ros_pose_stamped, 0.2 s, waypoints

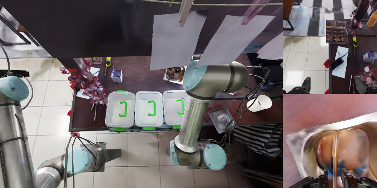R 606 -235 45, -27 15 -95, -50 -86 0, 28. L 366 557 523, 46 -1 -89, 0 -100 1, 88. Camera 47 20 1094, 35 0 -94, -2 -100 0
right_pose: {position: {x: 0.6064, y: -0.2351, z: 0.0453}, orientation: {x: -0.954, y: 0.258, z: 0.150, w: 0.039}}
right_gripper: {position: 0.0285}
left_pose: {position: {x: 0.3655, y: 0.5570, z: 0.5230}, orientation: {x: 0.972, y: 0.002, z: 0.236, w: 0.005}}
left_gripper: {position: 0.0875}

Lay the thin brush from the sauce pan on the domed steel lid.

right_pose: {position: {x: 0.6046, y: -0.2338, z: 0.0410}, orientation: {x: -0.953, y: 0.259, z: 0.150, w: 0.039}}
right_gripper: {position: 0.0280}
left_gripper: {position: 0.0876}
